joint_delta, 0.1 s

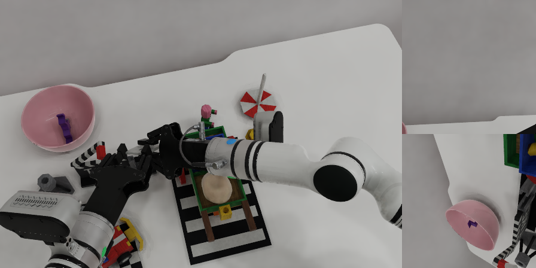R joints 27 117 -120 -77 56 26 105, 426 82 176, 51 73 -45, -77 16 -62, 14. L joints 8 -101 128 102 22 -6 -64, 404 104 210, 82 -48 -31, -41 -87 28, 37. Camera 111 68 804, 45 -11 -89, -25 -97 0

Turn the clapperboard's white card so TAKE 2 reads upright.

R456473502424479534524499 L500500500500500500500463
